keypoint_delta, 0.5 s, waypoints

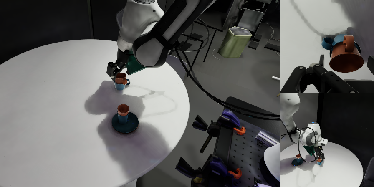R -40 455 595, -18 96 20, -77 -1 -64, 77. Camera 519, 7 68 73, 100 -10 0

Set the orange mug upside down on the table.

R498504505471498484516498519
